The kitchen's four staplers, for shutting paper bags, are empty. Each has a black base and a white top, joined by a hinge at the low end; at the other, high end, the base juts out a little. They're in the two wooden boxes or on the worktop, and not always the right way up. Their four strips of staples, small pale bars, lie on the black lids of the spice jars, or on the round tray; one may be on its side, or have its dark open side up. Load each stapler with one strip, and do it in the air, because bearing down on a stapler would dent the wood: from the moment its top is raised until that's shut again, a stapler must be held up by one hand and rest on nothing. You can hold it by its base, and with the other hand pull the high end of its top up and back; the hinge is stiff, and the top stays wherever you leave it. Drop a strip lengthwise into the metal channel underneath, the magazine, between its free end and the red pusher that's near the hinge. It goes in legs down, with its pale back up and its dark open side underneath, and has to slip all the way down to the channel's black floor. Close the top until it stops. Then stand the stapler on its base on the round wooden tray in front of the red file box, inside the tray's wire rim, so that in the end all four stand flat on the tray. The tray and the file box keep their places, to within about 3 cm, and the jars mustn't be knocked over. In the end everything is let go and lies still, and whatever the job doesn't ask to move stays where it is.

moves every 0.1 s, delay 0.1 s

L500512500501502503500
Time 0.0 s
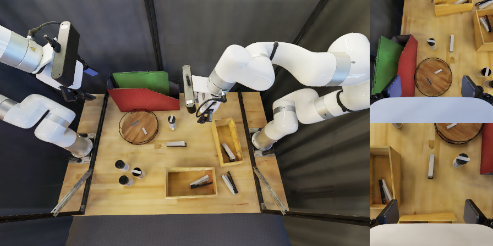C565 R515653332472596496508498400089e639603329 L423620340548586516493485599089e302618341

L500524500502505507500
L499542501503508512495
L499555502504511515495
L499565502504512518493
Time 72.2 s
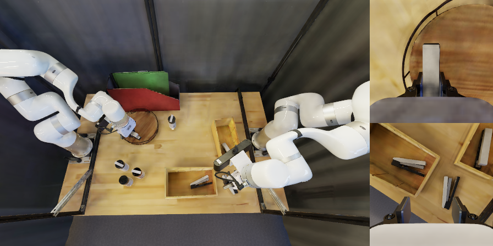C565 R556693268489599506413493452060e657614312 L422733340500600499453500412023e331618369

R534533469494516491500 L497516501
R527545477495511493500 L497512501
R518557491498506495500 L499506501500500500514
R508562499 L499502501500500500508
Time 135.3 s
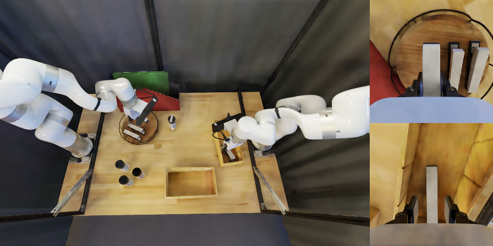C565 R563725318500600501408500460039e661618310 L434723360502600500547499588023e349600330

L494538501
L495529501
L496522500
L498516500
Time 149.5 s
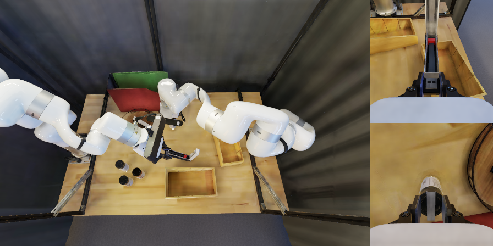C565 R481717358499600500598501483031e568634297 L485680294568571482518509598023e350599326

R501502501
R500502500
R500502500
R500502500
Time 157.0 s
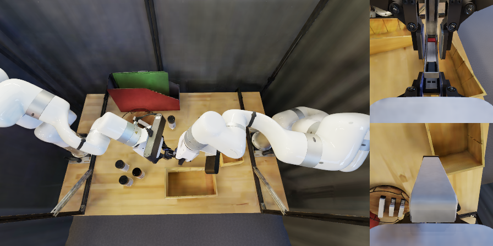C565 R494672294465594498517508598021e623619284 L485679294568571482518509598023e350599326

R508465501500500501496
R513456501
R523453500500500502490
R533456498500500502491
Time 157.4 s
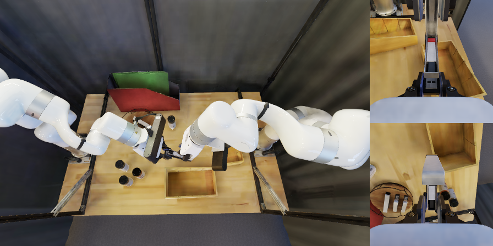C565 R501656294466594498517509598015e628619285 L485679294568571482518509598023e350599326

R544477495500500501494
R551497493
R543514494
R532521496
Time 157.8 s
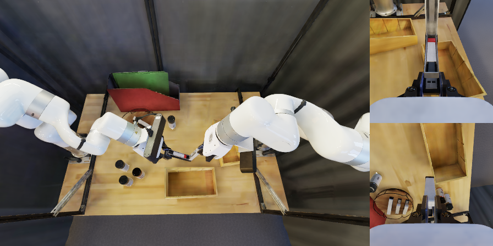C565 R520652290465593497516509598009e642624284 L485679294568571482518509598023e350599326

R517523498
R504520500
R501513501
R502505500
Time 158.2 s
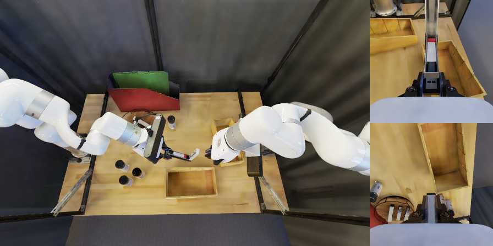C565 R524660290465594498517509598009e648629282 L485679294568571482518509598023e350599326

hold
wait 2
R490502501
R480504503
R471499505
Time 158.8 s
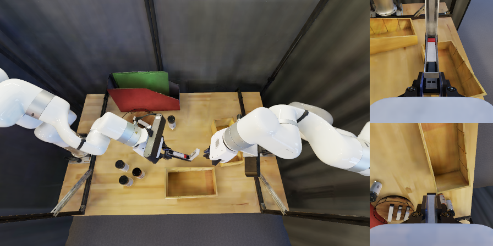C565 R520661291464593498517509598009e644627282 L485679294568571482518509598023e350599326

R463493506
R459498505
R460506503
R466514501
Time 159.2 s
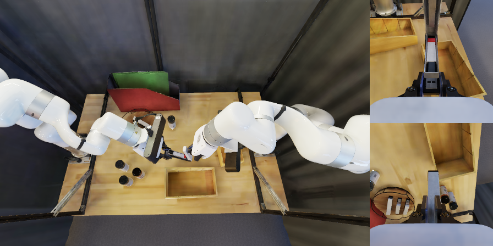C565 R503660294464593498518509598009e631621283 L485680294568571482518509598023e350599326

R470519500
R480519499
R489515498
R493511498
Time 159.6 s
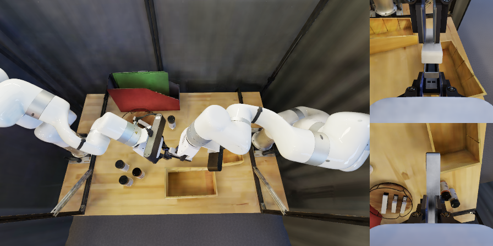C565 R494667294464593498517509598009e623619284 L485680294568571482518509598023e350599326

R495509499
R498505499
R500503500 L501497500
R503498500500501500518 L501497500
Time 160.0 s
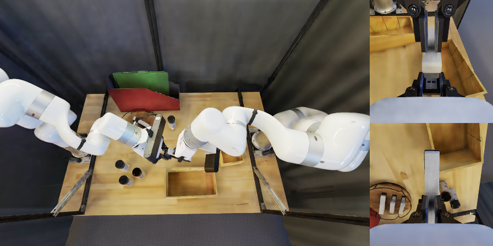C565 R493669294464593498517509598009e622619284 L484681294567572482518509598023e350599326

R506494499500501500518 L501497500
R506496499500500500520 L501498500
R505498500500500500511
R505501500500500500509 L499502500
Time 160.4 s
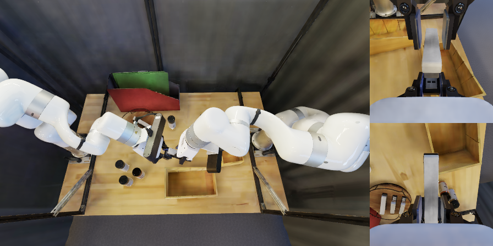C565 R495668294465593498518509598032e624620283 L485679294568571482518509598023e350599326

R505502499500500501505
R502507500501501504500
R500511500501501507500
R500520500501500504500
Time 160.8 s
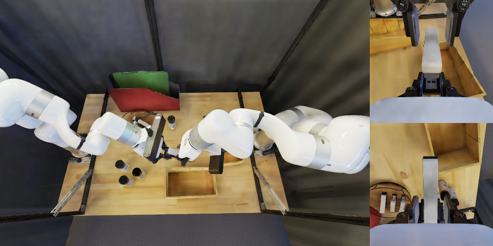C565 R495670293458591498517510598037e626621282 L485679294568571482517509598023e350599326

R498525502
R497522501
R498516499
R499508499500500499464
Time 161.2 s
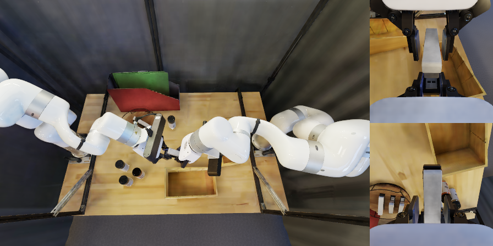C565 R494678293458591499517509598037e627623280 L485679294568571482518509598023e350599326

R500503500500500499464
R500500500500500500476
R500500500500500500479
R500500500500500500479
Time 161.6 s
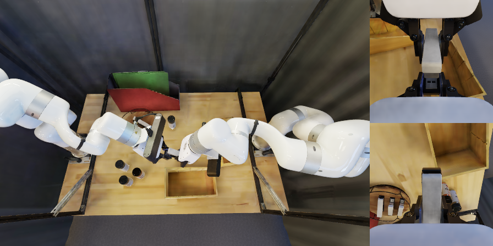C565 R494679293458591499517509598023e627623280 L485679294568571482518509598023e350599326

R500500500500500500479
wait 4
L500500500500500500538
L500500500500500500538
L500500500500500500532
L500500500500500500513
hold
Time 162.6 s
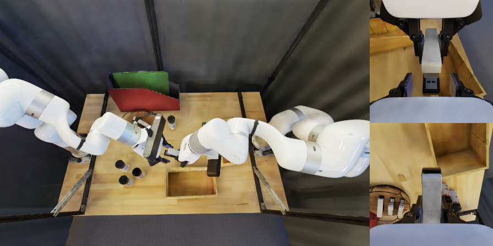C565 R494679293458591499517509598023e627623280 L485679294568571482518509598059e349599326

hold
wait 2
R510502498 L494493502
R520505496 L487486504
R511511513500502499490 L476474506
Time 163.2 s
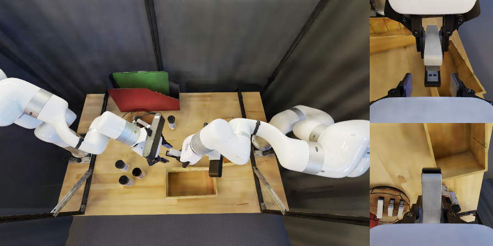C565 R498680291458591498516509598023e628623280 L482677295568571482517508598059e344600327

R498515531500505498490 L468468507
R481516541500506496490 L459466508
R467515543500504496490 L452469509
R462513542500504496490 L453475508
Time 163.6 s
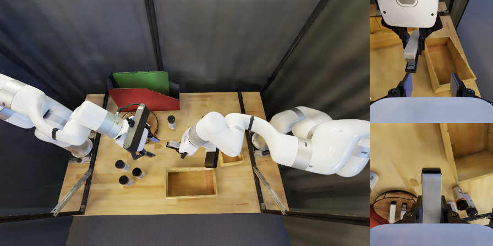C565 R491686309462593502525508597023e619622282 L465666299567572482517509598059e324604331

R462514538500504496490 L457479507
R461513537499503497490 L469485506
R461513538500503496490 L480488504
R461513538500504496490 L490495502
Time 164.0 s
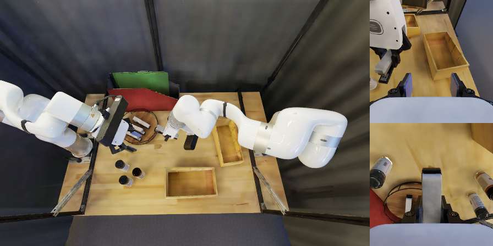C565 R475692329469595505533506594023e595621288 L452660302568571482518509598059e307613334

R460513536500503497490 L497498501
R460513537501503497490
R459513538501503497490
R458514538501503497490
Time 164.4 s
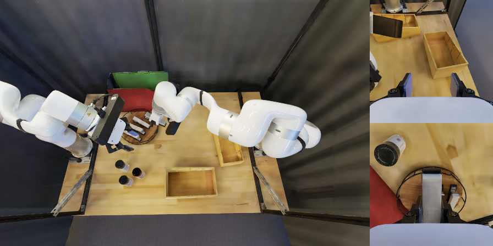C565 R459698348474596507540504592023e572629299 L451659302568571481518509598059e305615335

R458514539501503496490
R459516538501502496490
R458518537501502497490
R469534524
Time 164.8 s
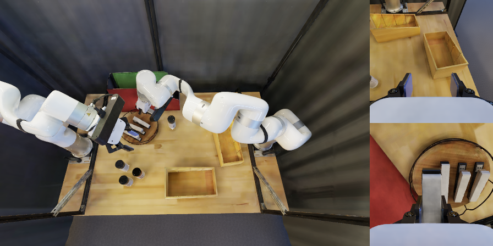C565 R443704368481598509547501588023e555642315 L451659302568571482518509598059e304615335

R478550511501499499490
R491553501
R499548501
R501539499
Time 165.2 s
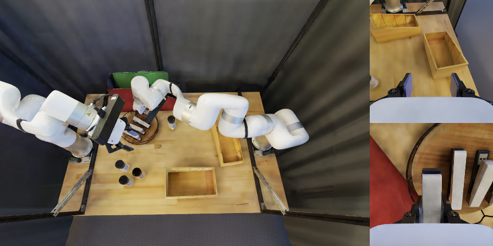C565 R437724371481598510546500589023e547654323 L451659302568571482518509598059e304615335

R502536499
R502527500
R501520500
R500514500
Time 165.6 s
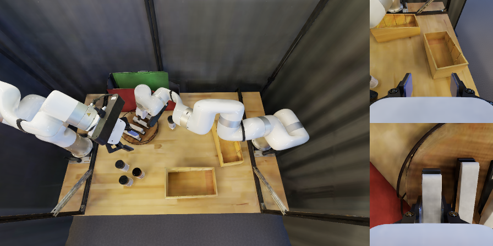C565 R438736371481598510546500589023e546659322 L451659302568571482518509598059e304615335

R500512500
R500506500500500500514
R501502500500500500509
R500500500500500500506
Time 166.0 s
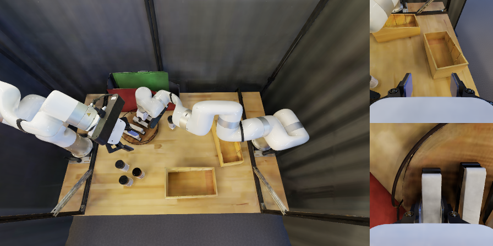C565 R438739371481598510546500589030e546661321 L451659302568571482518509598059e304615335

hold
hold
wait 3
R500489500
R500479500
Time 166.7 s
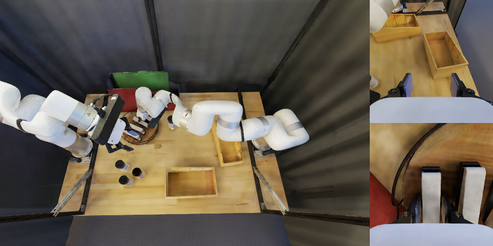C565 R438738371482598509546500589031e546660322 L451659302568571482518509598059e304615335

R498469500
R498467499
R498459499500500501513
R498452500500500501513
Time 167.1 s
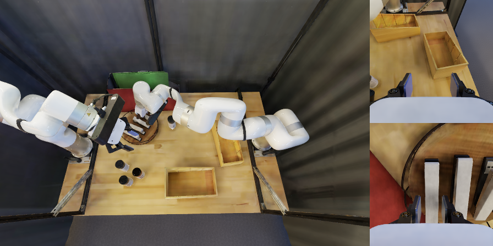C565 R438724371482598509546500589034e548654322 L451659302568571482518509598059e304615335

R503442500501500501522
R509438498501499501516
R527449493500499502513
R545463492500501501506
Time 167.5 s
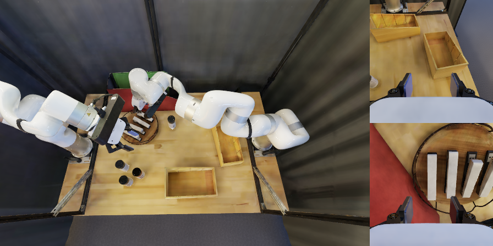C565 R443701369480598510544499590057e554644317 L451659302568571482518509598059e304615335

R559477492498503500500
R562482497
R564484495
R563484494
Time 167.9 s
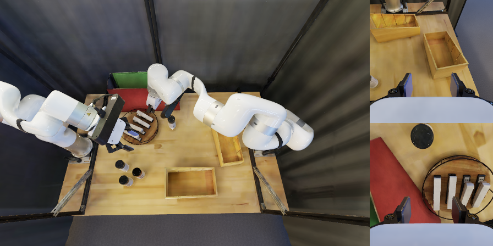C565 R467693363481598510545500589059e570630300 L451659302568571482518509598059e304615335

R558485495e541483473
R553487497e538489477
R539490500
R527493500
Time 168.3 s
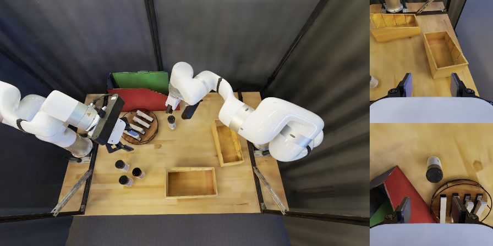C565 R488687360481598509546500589059e585624290 L451659302568571482518509598059e304615335

R514497500
R504499501
hold
hold
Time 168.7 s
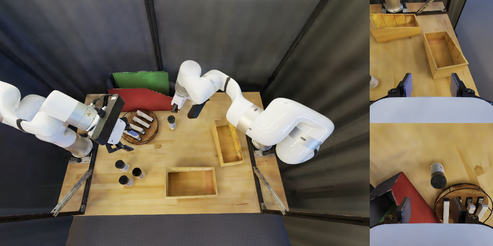C565 R491686360481598509547501589059e588623289 L451659302568571482518509598059e304615335

hold
hold
hold
hold
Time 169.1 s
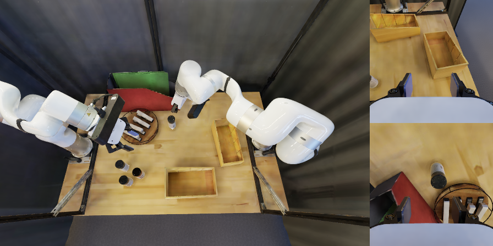C565 R491686360481598509546501589059e588623289 L451659302568571482518509598059e304615335

hold
hold
hold
hold
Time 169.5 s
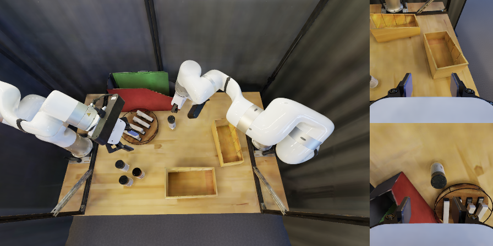C565 R491686360481598509546501589059e588623289 L451659302568571482518509598059e304615335

hold
hold
hold
hold
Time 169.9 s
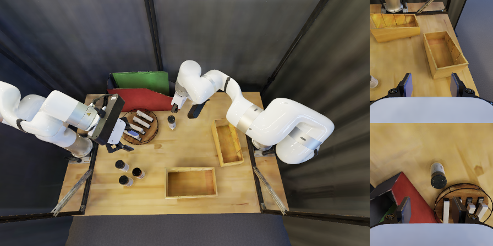C565 R491686360481598509546501589059e588623289 L451659302568571482518509598059e304615335

done
